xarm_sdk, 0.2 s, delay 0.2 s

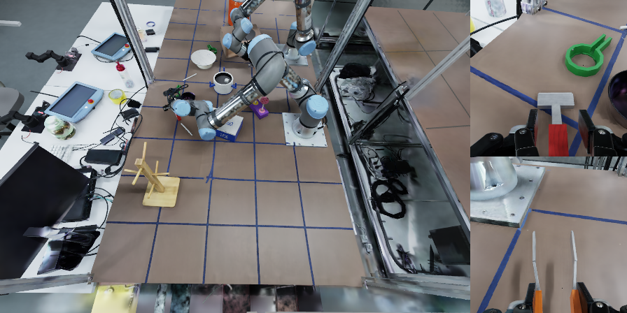R 267 -151 65, -75 -17 -64, -22 98 0, 43. L 813 276 74, 39 -66 -64, -86 -51 0, 44. Camera 467 1124 1014, -4 -47 -88, -100 -2 5
right.set_servo_cartesian([267.2, -151.5, 65.5, -179.9, -50.3, -167.6])
right.set_gripper_position(417)
left.set_servo_cartesian([812.9, 275.7, 73.9, -179.6, -49.8, -60.0])
left.set_gripper_position(425)

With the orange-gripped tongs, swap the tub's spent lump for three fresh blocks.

right.set_servo_cartesian([290.0, -141.9, 73.7, -175.3, -45.4, -172.1])
right.set_gripper_position(407)
left.set_servo_cartesian([812.9, 275.7, 73.9, -179.4, -49.9, -60.1])
left.set_gripper_position(423)
